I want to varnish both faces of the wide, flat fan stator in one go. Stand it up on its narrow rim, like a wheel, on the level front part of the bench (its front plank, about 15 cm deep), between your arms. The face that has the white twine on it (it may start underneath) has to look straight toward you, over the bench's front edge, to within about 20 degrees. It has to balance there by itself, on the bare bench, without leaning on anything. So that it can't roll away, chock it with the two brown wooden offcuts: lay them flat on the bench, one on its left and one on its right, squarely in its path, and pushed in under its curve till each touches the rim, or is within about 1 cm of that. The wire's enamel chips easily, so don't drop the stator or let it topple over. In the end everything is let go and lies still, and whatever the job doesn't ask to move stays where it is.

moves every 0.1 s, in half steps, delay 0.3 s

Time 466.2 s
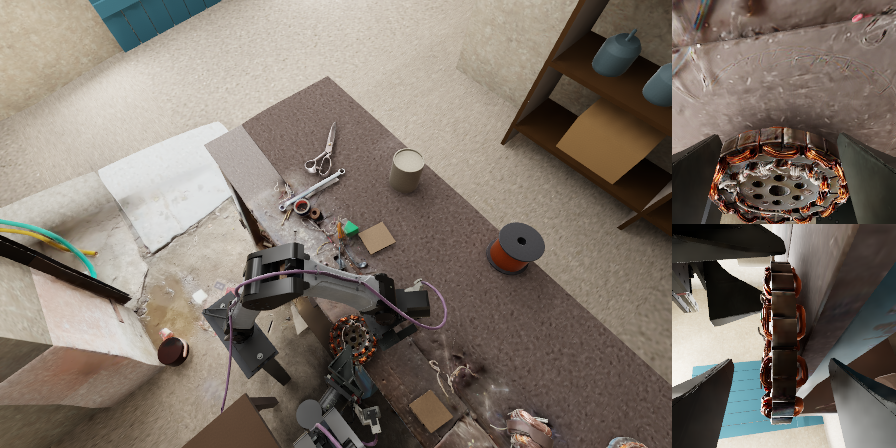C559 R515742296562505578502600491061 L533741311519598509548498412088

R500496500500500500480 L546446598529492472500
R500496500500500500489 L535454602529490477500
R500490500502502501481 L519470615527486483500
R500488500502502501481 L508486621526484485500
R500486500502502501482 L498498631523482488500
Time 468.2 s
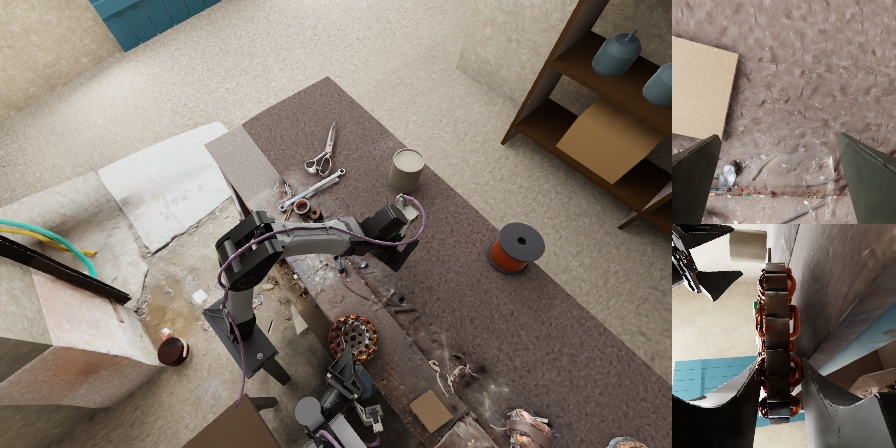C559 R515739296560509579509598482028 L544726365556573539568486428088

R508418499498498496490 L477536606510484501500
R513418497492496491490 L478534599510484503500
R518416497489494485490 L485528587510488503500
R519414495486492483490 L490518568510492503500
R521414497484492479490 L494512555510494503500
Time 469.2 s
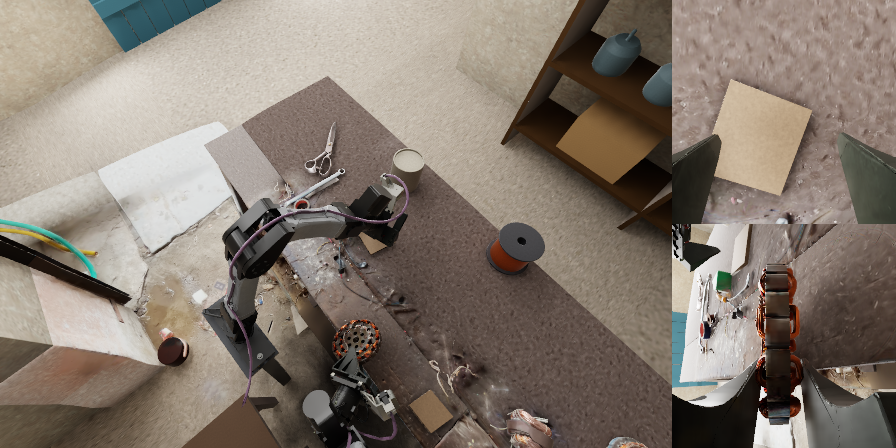C559 R519730293550525583540578452028 L542730381556570545574483435087

R522412508485486477490 L489508525506496505500
R518410513485484477490 L494502516506496502500
R514408514485482477490 L498498509
R514406514486480476490
R513404516488480477490
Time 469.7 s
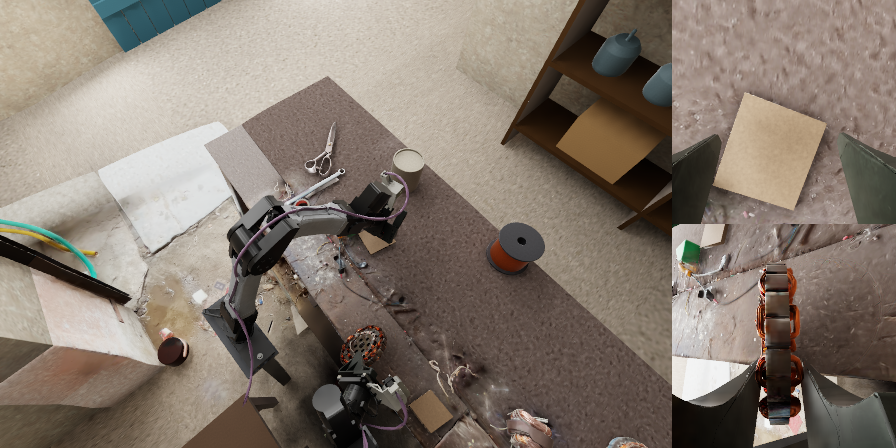C559 R523726291544538581559556442028 L541732386554569548575486435087

R513400519488480477490
R515398520490478478490
R513400522491476480490
R515402523493474481490
R515404523494472482490
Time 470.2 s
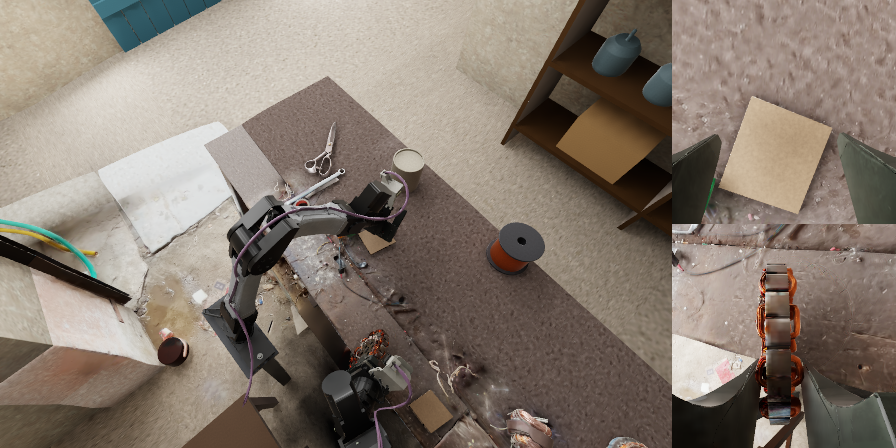C559 R526723289538552576577528442028 L541732387553569549576487436087

R515404523496470483490
R514404524494468485490
R515406526494468485490
R513406529497466485490
R513406534497466485490
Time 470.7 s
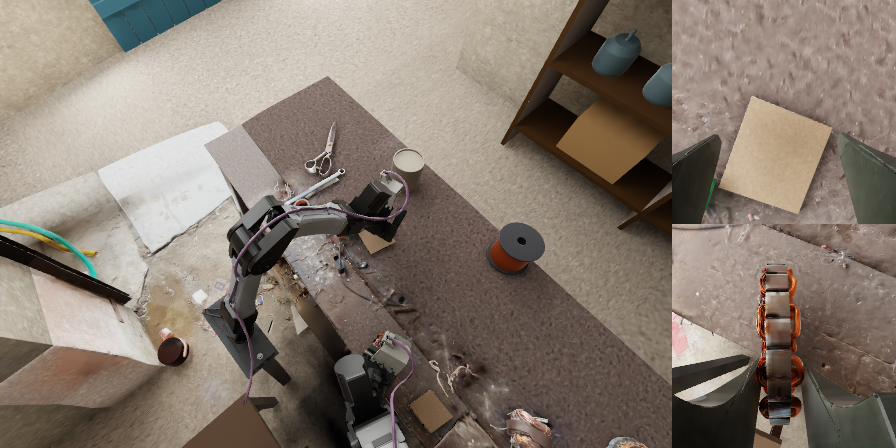C559 R529722287530566568589506455028 L541732387553569549576487436087

R512406539499464486490
R511406543502462488490
R510404545505460494490
R510406545504458495490
R508406546505456497490
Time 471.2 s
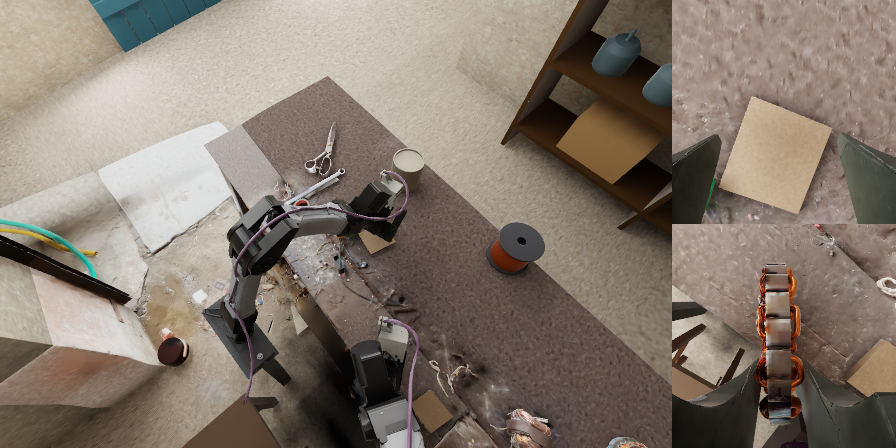C559 R533722284521580556597490478028 L541732387553569549576487436087

R508406546507454498490
R507410545508452499490
R508414543507450501490
R511422540509448505490
R510430537512446507490
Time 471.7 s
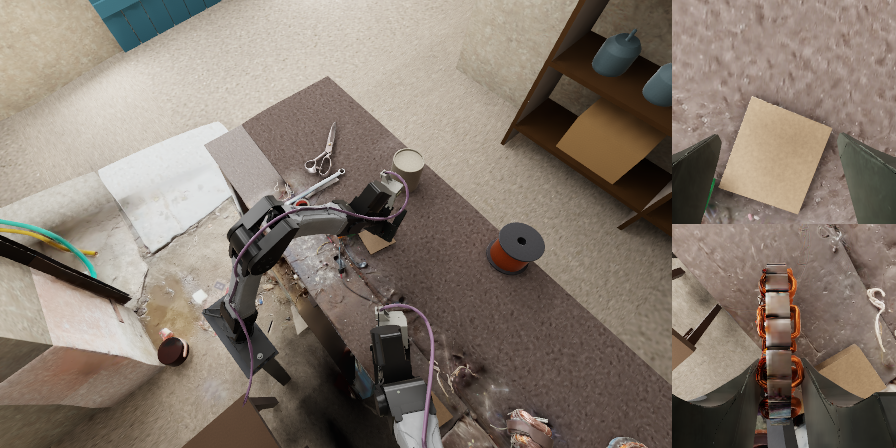C559 R537720283509589544599487505028 L541732387553569549576487436087

R509436536514446512490
R506438534514448512490
R499436536518456513490
R495434537521460512490
R493434536521464512490
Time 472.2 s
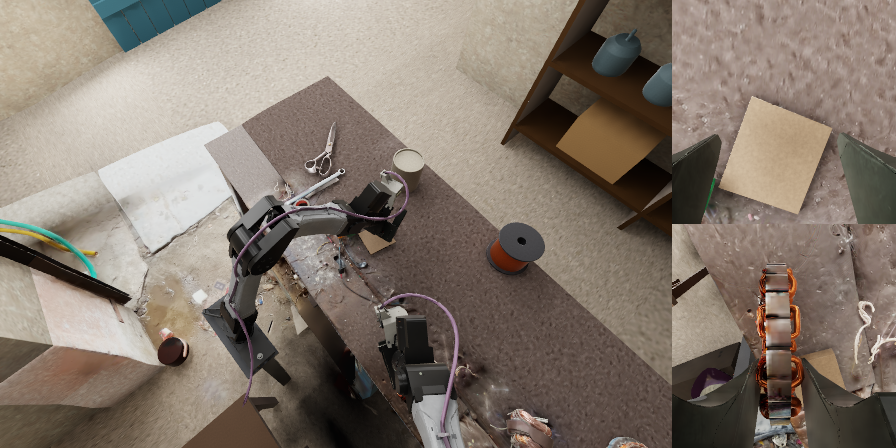C559 R543721282494594532594494533028 L541732387553569549576487436087

R495436535520464514490
R492436535521472512490
R492438535522476511490
R490440534521478509490
R489440532521484509490
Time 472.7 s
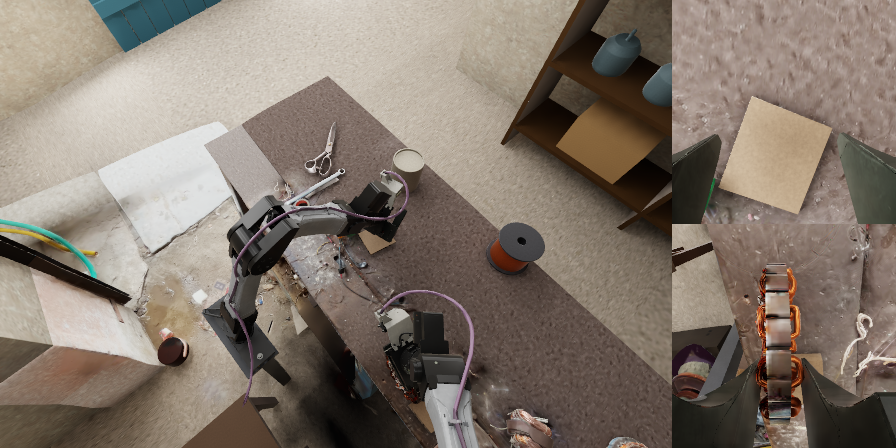C559 R545722282483595526586501551028 L541732387553569549576487436087

R487440531521488509490
R487440531522492508490
R487440531520496507490
R486440530519496508490
R487440531519498508490
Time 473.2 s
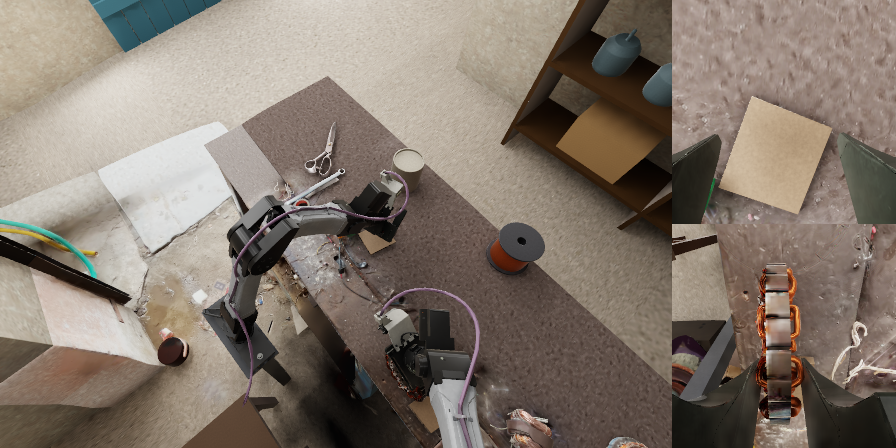C559 R545722282480595525581502558028 L541732387553569549576487436087

R487444528519498508490
R491456521516498506490
R494470510510500503490
R497476503509500502490
R499476504508500499490
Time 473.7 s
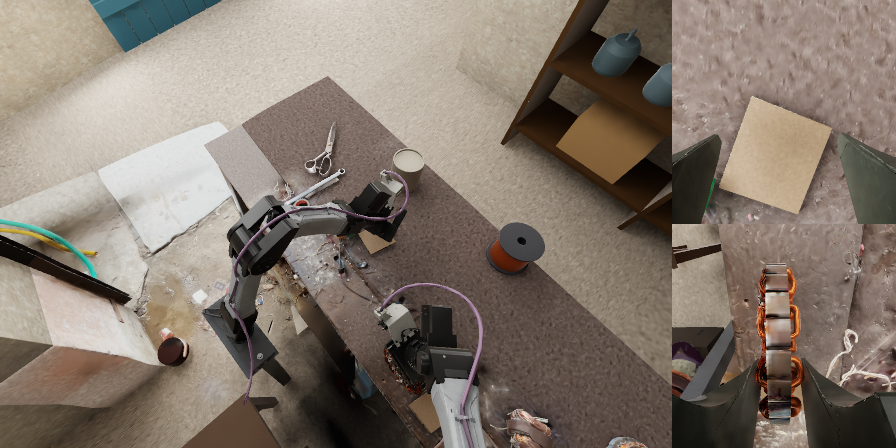C559 R544718285476593529581502559028 L541732387553569549576487436087

R500478503508500499490
R500484503
R500494503
hold
hold
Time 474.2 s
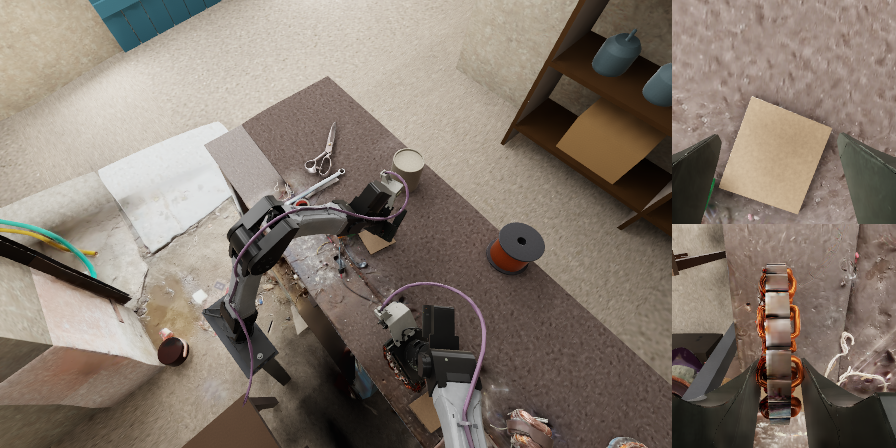C559 R544715285476592532580500559028 L541732387553569549576487436087

hold
hold
hold
hold
R498504499
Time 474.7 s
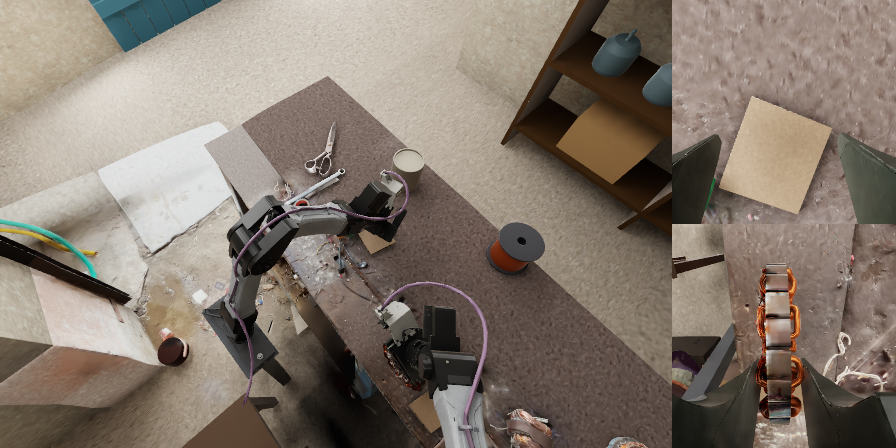C559 R544714286476591533580500559028 L541732387553569549576487436087

R500504497
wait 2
R499514502500500497490 L499514502497502503500
R499526504501500496490 L499526502496504507500
R500536503 L497532500496504507500
R502546488494500495490 L497526503498504506500
R501550477490500494490 L499514504499504504500
R501548477490500494490 L499512504
R500544482491500495490 L501508506500502503500
R500542484493500496490 L501506506500502503500
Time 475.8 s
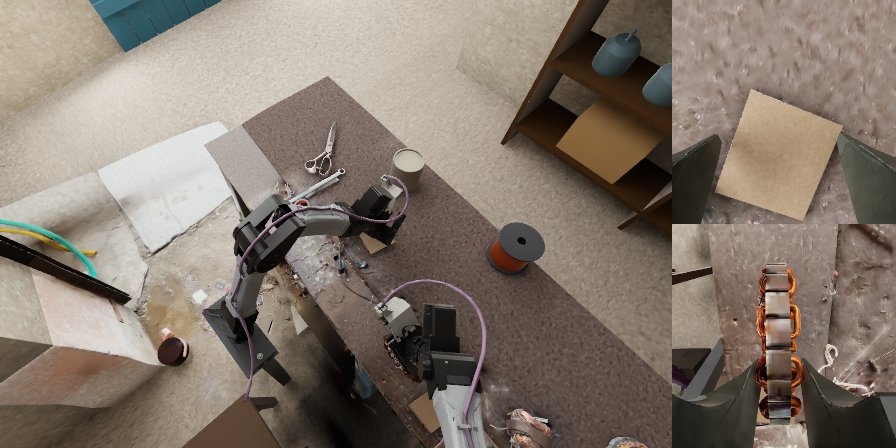C559 R544716289477590538580496559028 L540738386550573546576488436087

R498542483491500495490 L501506506
R498540480490500497490 L502500507
R498540480490500497490 L502496507
R497536482490500497490 L502496507
R497534482490500497490 L502496507
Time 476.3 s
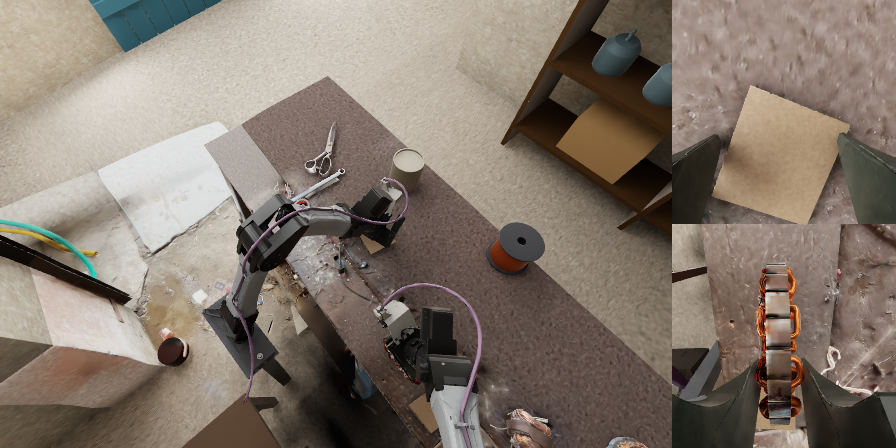C559 R545719289478590538580495559028 L540740386549574545576489436087

R498532480490500497490 L502496507
R498532480490500497490 L502496507
R498532480490500497490 L501496506
R500532482490500497490 L499496504
R500526484491500498490 L499496504
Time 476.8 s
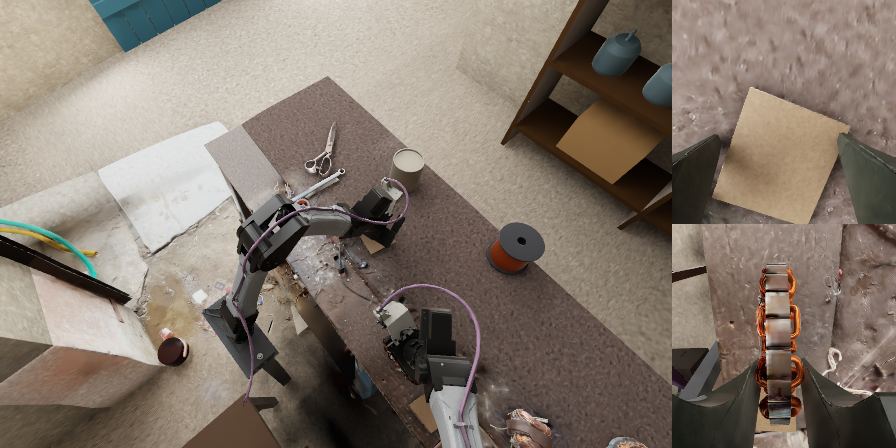C559 R544720289478590538580495559028 L540741386549574546576489436087

R501518490493502499490 L499498504
R501512496
R501512496
R500510497
R500510497
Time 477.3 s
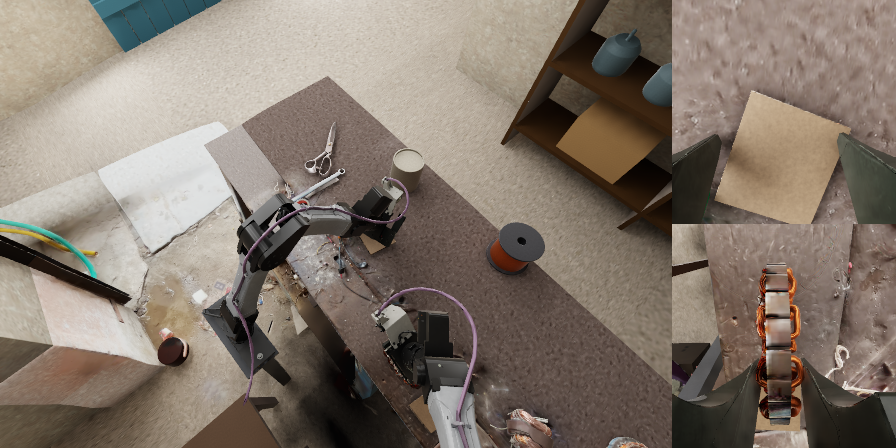C559 R544722287478591536580495559028 L540740386550574546575490435087

R500510497
R500510497
R500510497
R500510497
R500510497
R500508497
R501508498
R501508498
R501508498
R501508498
R500508497
R500508497498498499514 L504498493497508500500
R500508497498498499505 L509500486497518500500
R501508496498498499520 L508502481500530503500
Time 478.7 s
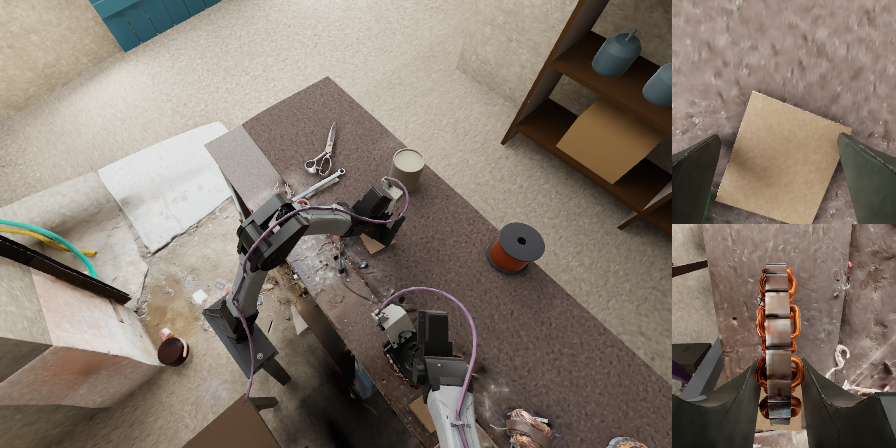C559 R544722287479591536581495559028 L540740386550574546575489435087

R501498496500498500514 L508504475503538505500
R503488497504498498528 L502508476508544512500
R503480497507498498518 L495512475510546516500
R501450496517500498521 L493510481510542516500
R501420496525500498512 L494508485510534513500
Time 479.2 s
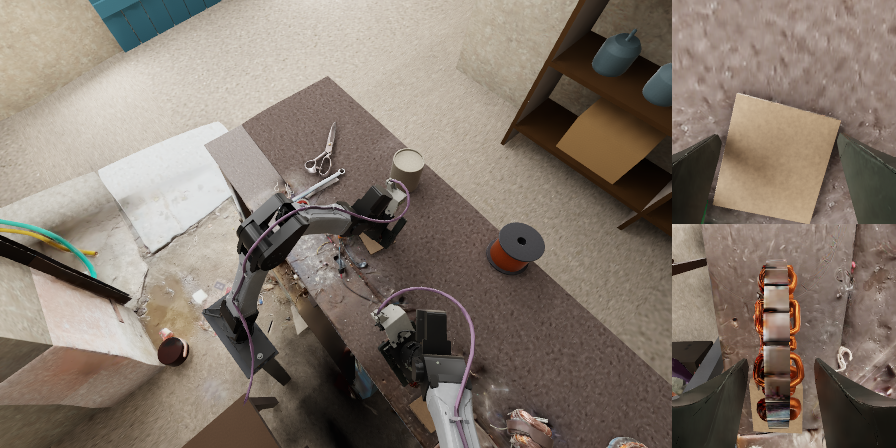C559 R544723288479591535581496559058 L542740384555574538564491424087

R502416494525500498507 L498504490506526508500
R514422480528498500508 L501502493505516504485
R525434466530498502508 L501502493503510503485
R538466445527496505505 L499502494502506501491
R548494436522496508500 L499500494502504501492
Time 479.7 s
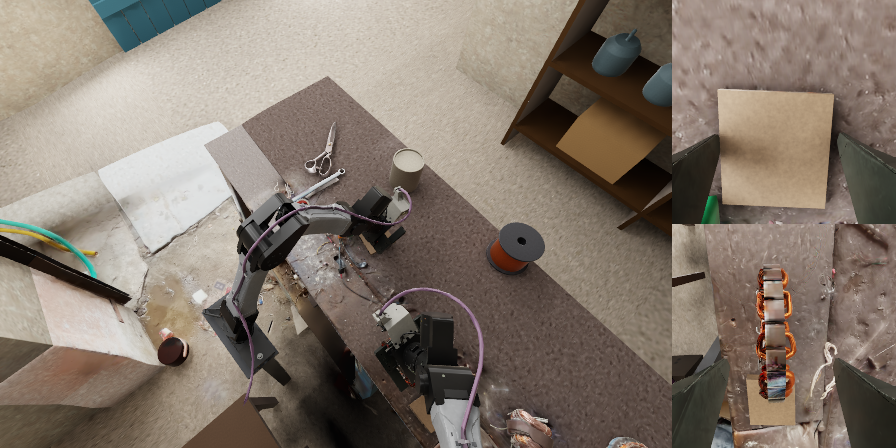C559 R544713288479586546581488558082 L540742382556577531549499413081

R544520435514492509500 L499500494500504500492
R536540441509490508500 L501486496501502498492
R529548449511490509500 L503474497504502495490
R528554448511490509500 L504460501505502494490
R515534460509490508500 L503460500505502494490
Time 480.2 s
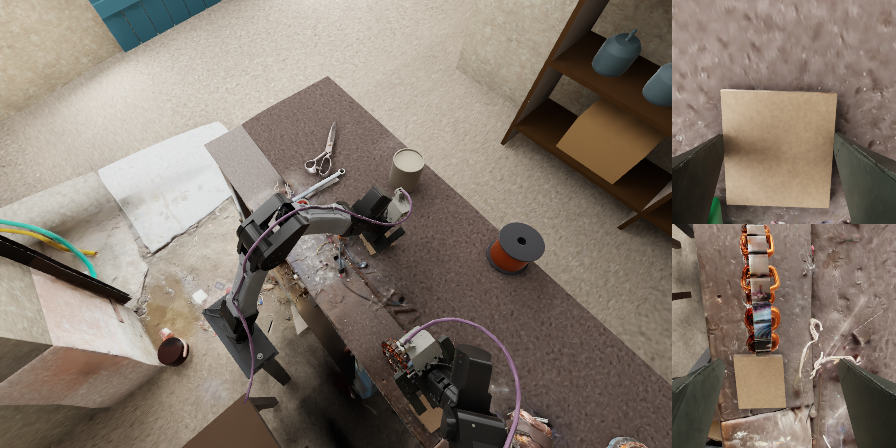C559 R554713278477579557582483555086 L540741382556577530547500412080

R510536466509490508500 L506440499509502489490
R513542469513490506500 L510418498513504485490
R518556460510492506500 L511406496513506482490
R512552461508492506500 L505418475513518485490
R509542471508492506500 L499438455511528491490
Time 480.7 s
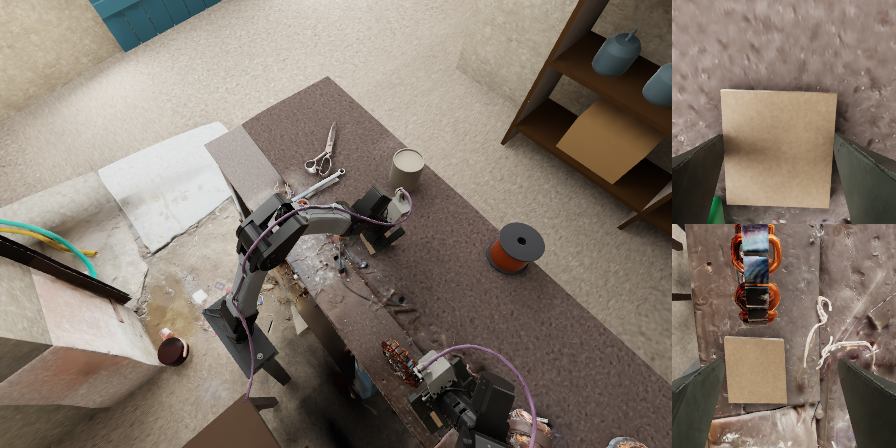C559 R561723271473575560581484556086 L541738382558575531546501411080

R501526480506492505500 L491464433508542496490
R494516485502494504500 L490480419507550498490
R491508489502494504500 L487490409507554501490
R492506491 L488490402507558501490
R492506491 L490488403508560499490
